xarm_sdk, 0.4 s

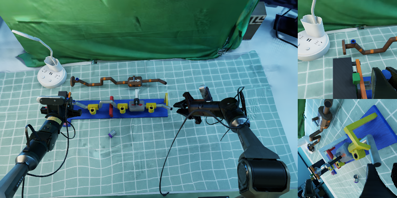R 379 -173 118, 32 67 -67, -57 -43 -70, 26. L 409 269 156, 87 -8 -49, -10 -100 -2, 11. Camera 48 -27 902, 43 -3 -90, -3 -100 2
right.set_servo_cartesian([379.2, -172.8, 118.3, -133.8, 13.7, -38.8])
right.set_gripper_position(225)
left.set_servo_cartesian([408.6, 268.8, 156.4, -178.0, -60.7, -7.3])
left.set_gripper_position(89)

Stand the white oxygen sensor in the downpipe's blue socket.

right.set_servo_cartesian([379.3, -172.8, 118.4, -133.7, 13.7, -38.8])
right.set_gripper_position(228)
left.set_servo_cartesian([422.5, 264.7, 151.7, -177.6, -61.6, -7.7])
left.set_gripper_position(0)
